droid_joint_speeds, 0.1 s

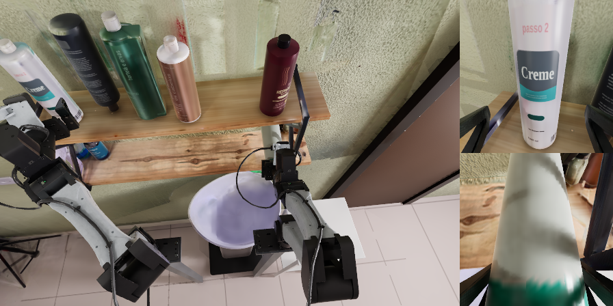R joints 1 50 14 -5 3 2, 266 -236 65, 75 -4 -66, -5 -100 0, 72. L joints 44 54 62 -8 28 0, 290 399 416, 96 27 -2, 27 -96 1, 98. Camera -159 -43 884, 51 -3 -86, -9 -100 -2

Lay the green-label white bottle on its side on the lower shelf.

[0.02, 0.49, -0.02, 0.48, 0.01, 0.02, 0.67, 0.00, 0.00, 0.00, 0.00, 0.00, 0.00, 0.00]
